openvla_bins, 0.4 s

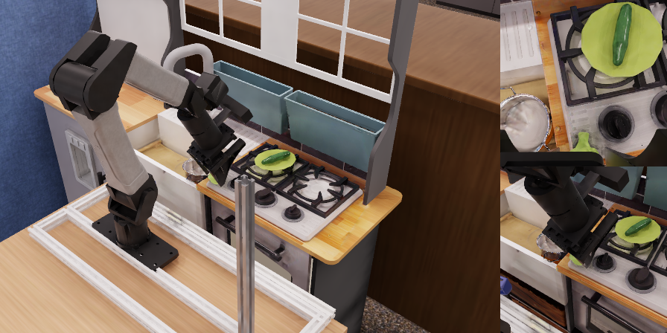R -84 22 1259, 37 56 74, 60 46 -65, 56. Camera 762, 0 -82 -58

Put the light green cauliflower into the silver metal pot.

128 128 128 129 128 128 0
